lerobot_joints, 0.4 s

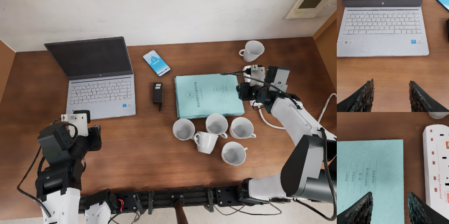R joints -14 96 58 -15 -13 -9, 420 -311 104, 62 9 -78, 3 -100 -9, 41. L joints 15 48 38 -37 10 11, 257 287 173, 70 0 -71, 1 -100 1, 42. Camera 66 25 789, 36 -2 -93, -6 -100 -1
{"right_j1.pos": -14.3, "right_j2.pos": 95.8, "right_j3.pos": 57.7, "right_j4.pos": -15.2, "right_j5.pos": -13.5, "right_j6.pos": -8.9, "right_grip.pos": 45, "left_j1.pos": 15.3, "left_j2.pos": 48.1, "left_j3.pos": 38.3, "left_j4.pos": -37.4, "left_j5.pos": 10.3, "left_j6.pos": 10.7, "left_grip.pos": 46}

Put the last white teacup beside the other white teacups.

{"right_j1.pos": -16.5, "right_j2.pos": 105.7, "right_j3.pos": 71.7, "right_j4.pos": -12.5, "right_j5.pos": -7.9, "right_j6.pos": -1.0, "right_grip.pos": 46, "left_j1.pos": 15.3, "left_j2.pos": 48.1, "left_j3.pos": 38.3, "left_j4.pos": -37.4, "left_j5.pos": 10.3, "left_j6.pos": 10.7, "left_grip.pos": 46}
